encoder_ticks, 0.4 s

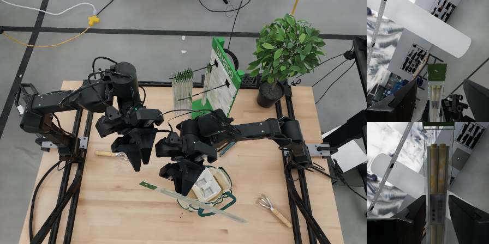R joints 5 119 107 61 -73 109, -204 3 450, -97 11 22, -14 49 -86, 21. L joints 3 91 104 -18 77 64, -149 96 495, -96 -27 -2, -13 50 -86, 45. Camera -292 1 1032, 42 1 -91, 3 -100 0
2104,3406,3263,2744,1212,3288,21,2086,3085,3231,1846,2924,2773,45

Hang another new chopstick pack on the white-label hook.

2104,3406,3263,2745,1211,3288,9,2026,3112,3241,1883,2869,2757,36
